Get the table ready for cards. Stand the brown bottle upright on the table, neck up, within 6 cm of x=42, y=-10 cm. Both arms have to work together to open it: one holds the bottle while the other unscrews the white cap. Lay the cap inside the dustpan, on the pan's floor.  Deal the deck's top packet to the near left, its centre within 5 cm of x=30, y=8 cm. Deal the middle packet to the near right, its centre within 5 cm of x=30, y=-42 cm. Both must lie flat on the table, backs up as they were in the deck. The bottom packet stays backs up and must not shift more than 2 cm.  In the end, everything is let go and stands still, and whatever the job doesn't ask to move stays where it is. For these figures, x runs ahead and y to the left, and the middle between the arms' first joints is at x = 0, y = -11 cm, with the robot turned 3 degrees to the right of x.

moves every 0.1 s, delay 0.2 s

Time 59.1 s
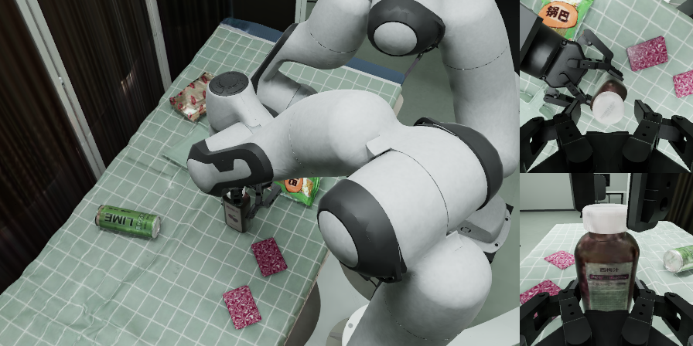C556 R486782410449532420416500554057e562653437 L488761412501600500506500400068e541633329

L502499499
L502499499
L501498499
L501498499
L501498500
L501498500500499500460
L501498500500499500460
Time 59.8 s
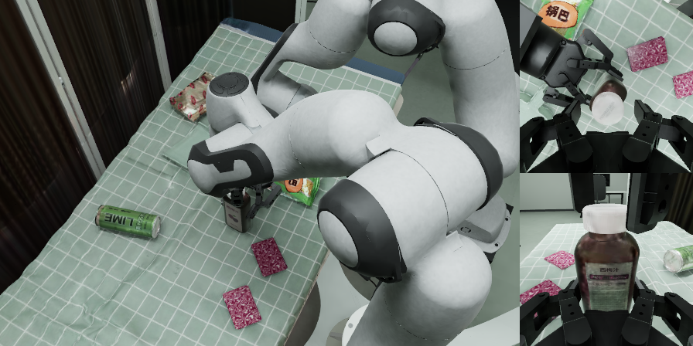C556 R486782410449532420416500554057e562653437 L488761411501600500507500400068e541633329

L501498500500499500460
L501498500500500500460
L501498500500500500462
L501498500500500500470
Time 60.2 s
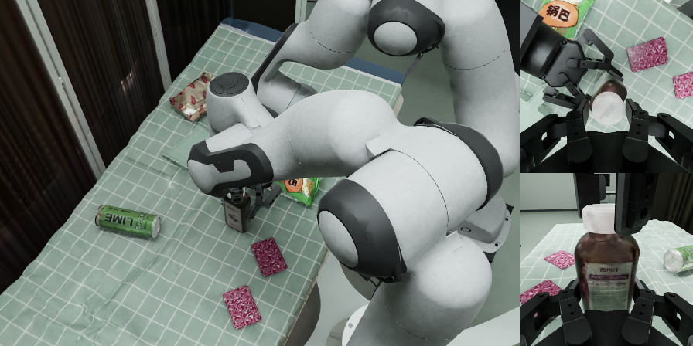C556 R486782410449532420416500554057e562653437 L488761411501600500507500400043e541633329

L501498500500500500470
L501498500500500500470
L501498500
L501498500
L501498500
L501498500
L501498500
L501499500
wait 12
L501499500500476500490
L501498500500455500490
L501499500500457500490
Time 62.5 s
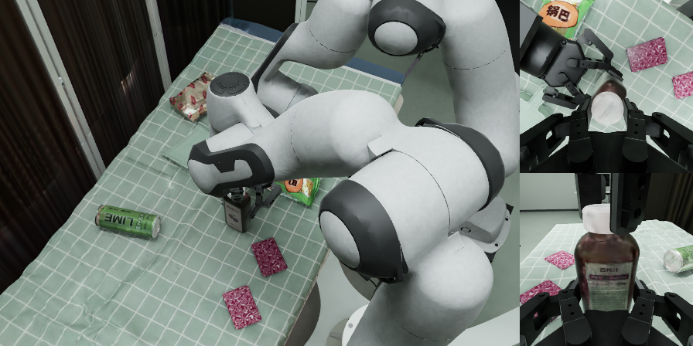C556 R486781410449532420416500554057e562652437 L488760411500600500510500400038e541633328

L500499501500447500490
R500501502 L500499501500441500490
R500501502 L500499501500451500490
R499501502 L500499500500446500490
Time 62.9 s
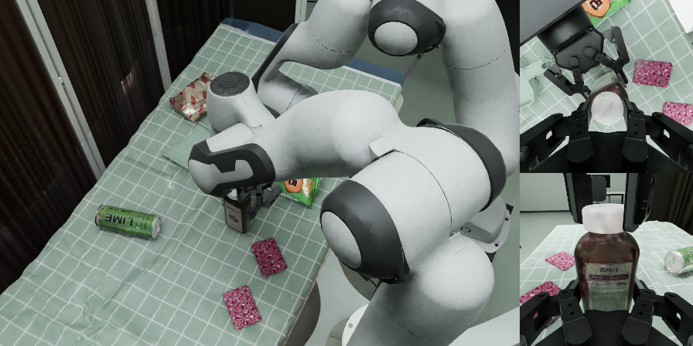C556 R486781409449531420416501554057e562652437 L488760411501600500553500415038e542633328

R499501502 L500498500500440500490
R498501502 L500498500500451500490
R498501503 L500498500500446500490
R498501503 L500498500500440500490
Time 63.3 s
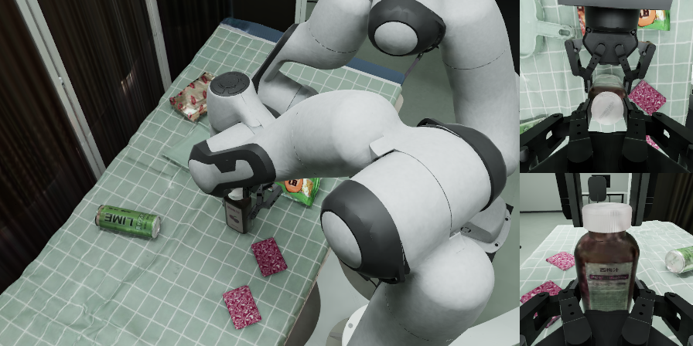C556 R486781409449531420416501554057e562652437 L488760412501600500590500457038e542633328

R498501503 L500500500499451500490
R498501503 L501502500499446500490
R498501502 L501503500499441499490
R498501502 L501503500499451499490
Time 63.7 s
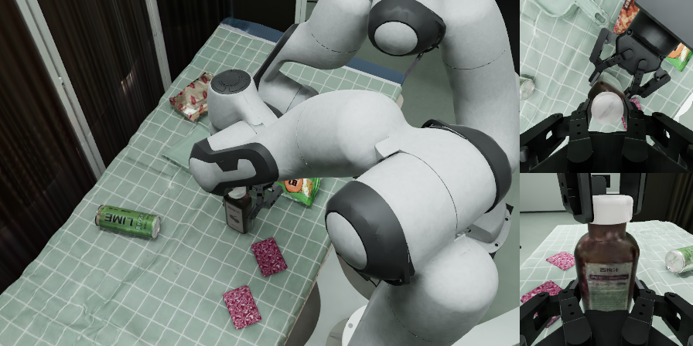C556 R487781409449531420416501554057e562652437 L488758412500600501599500511038e543633328

R497500502 L501504500499470499490
R497500502 L501504500499486499490
R497500502 L501504500499494499490
R497500502 L501504500499497499490
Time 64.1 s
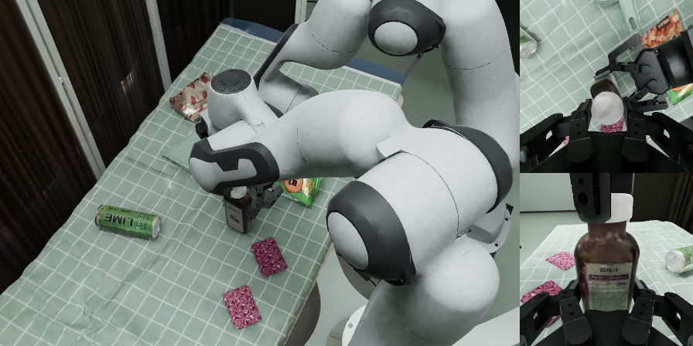C556 R487781409449531420416501554057e562652437 L487758412499600501585500552038e543633328

R497500502 L501504500
R497500502 L501504500
R497500502 L501504500
R497500502 L501504500
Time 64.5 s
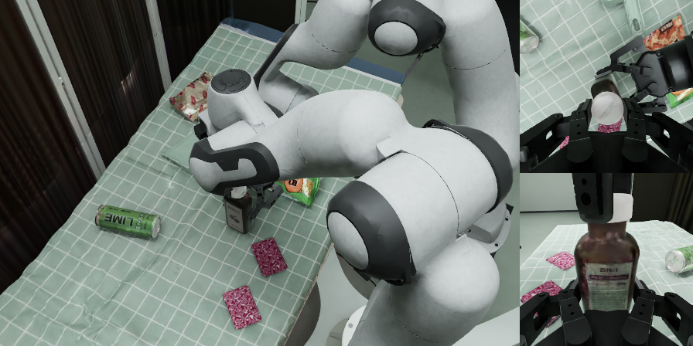C556 R487781409449531420416501554057e562652437 L487758412499600501583500556038e543633328

R497500502 L501504500
R497500502 L501504500
R497500502 L501504500
R498500502 L502502499
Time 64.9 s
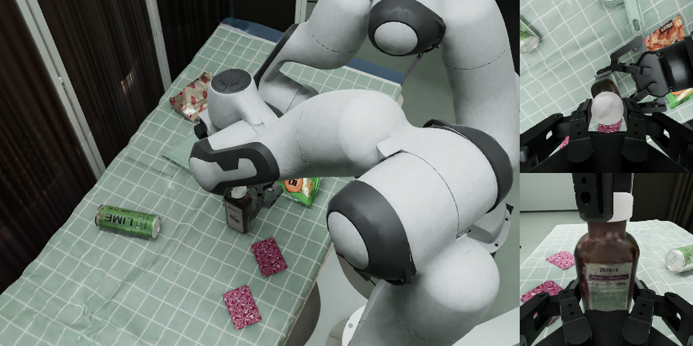C556 R487782409449532420416501554057e562652437 L487758412499600501583500556038e543633328

R498500501 L502499499
R498500501 L502492499
R498500501 L502486500
R498500501 L500477503
R498499501 L498470506
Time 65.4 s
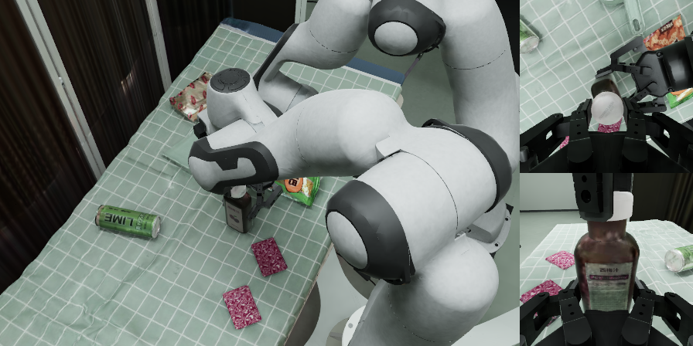C556 R486782410449532420416501554057e562652437 L487758412500600500583500556038e543633328

L489468517
R504501498 L480469527
R506502497 L473479537
R506502497 L468490542
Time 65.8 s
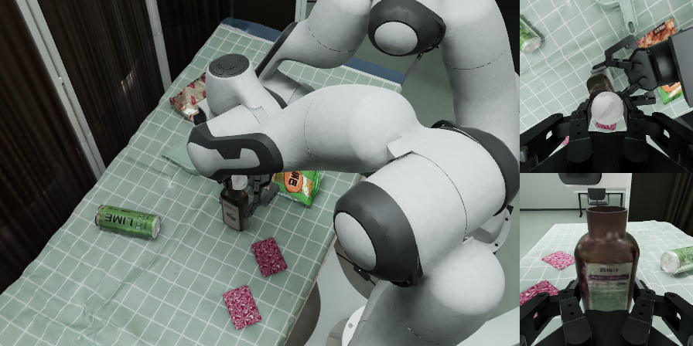C556 R484781411448532420416499554057e562652437 L488751414501600499583500556038e545633327

R506502497 L466500544
R506502497 L464509546
R506502497 L463513547
R506502497 L463515548
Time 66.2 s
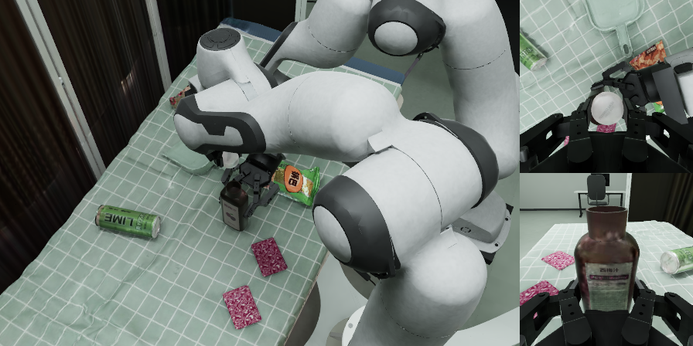C556 R484781411448532420416499554057e562652437 L483746425500600500583500556038e538634331

R506502497 L471512538
R506502497499500500528 L472515538
R505502498499500500528 L471518538
R503501498499500500528 L468521541
